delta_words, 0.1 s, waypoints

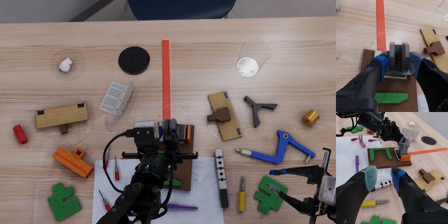R 195 655 98, -92 20 33, 31 -11 94, 18. L 0 742 224, 24 48 84, 94 -34 -7, 24. Camera 814, 0 94 33, 100 0 0

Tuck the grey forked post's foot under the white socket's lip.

R right 0 tipaway 0 open 1 L right 1 down 3 near 3 tipaway 1 close 11
